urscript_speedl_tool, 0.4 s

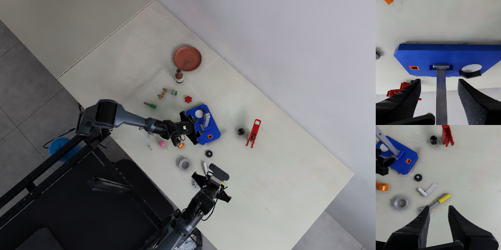R 103 1117 83, 27 89 38, 81 0 -58, 29. L 43 1270 344, 59 76 26, -41 1 91, 60. Camera 1337, 0 96 27, 100 0 0

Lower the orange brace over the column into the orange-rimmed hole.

speedl(in_tool([0.000, 0.000, 0.000, 0.00, 0.00, 0.00]), a=5) # right
rq_move(182) # right
speedl(in_tool([-0.001, 0.000, -0.002, 0.00, -0.01, 0.00]), a=5) # left
rq_move(101) # left
